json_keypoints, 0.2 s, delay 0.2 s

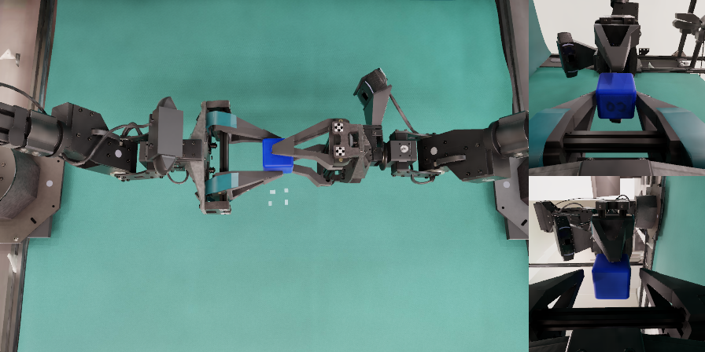R 3 -1 181, -1 100 2, -1 2 -100, 62. L 4 7 180, 2 -100 0, -100 -2 1, 40. Camera -164 14 792, 22 1 -97, 1 -100 -1
{"right": {"points": [3.8, -121.4, 179.3, 3.1, -2.1, 222.4, 2.4, -0.8, 140.1]}, "left": {"points": [1.9, 127.0, 181.0, -25.9, 6.5, 180.7, 34.1, 7.6, 180.1]}}

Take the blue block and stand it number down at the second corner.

{"right": {"points": [3.8, -121.1, 178.8, 2.9, -1.2, 189.9, 2.7, -1.1, 169.9]}, "left": {"points": [2.0, 127.1, 180.6, -5.7, 6.9, 180.0, 14.3, 7.3, 179.8]}}
